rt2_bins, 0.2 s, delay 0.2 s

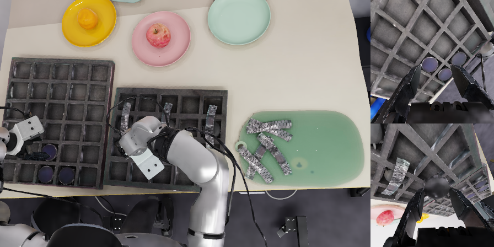R 265 54 92, 8 28 -96, -63 76 16, 47. L 262 332 89, 0 -21 -98, -80 -59 12, 57. Camera 147 -203 867, 22 16 -96, 2 -99 -16

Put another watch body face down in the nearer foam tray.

0 127 130 122 114 125 134 140 128 131 122 143 129 135 73
